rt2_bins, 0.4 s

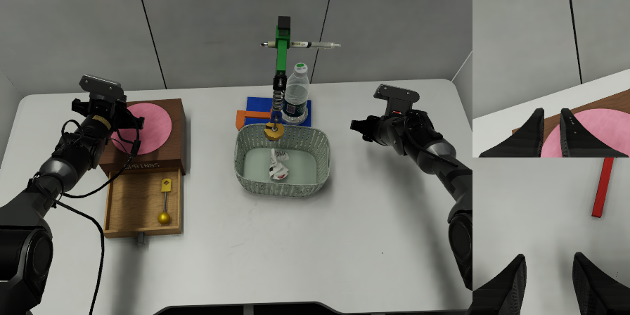R 500 -301 100, 56 -6 -83, -22 -97 -7, 32. L 556 274 172, 87 -7 -48, -21 -95 -23, 9. Camera 11 6 880, 48 2 -88, -2 -100 -3

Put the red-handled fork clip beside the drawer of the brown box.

0 153 102 117 126 146 104 177 131 150 117 130 153 146 236
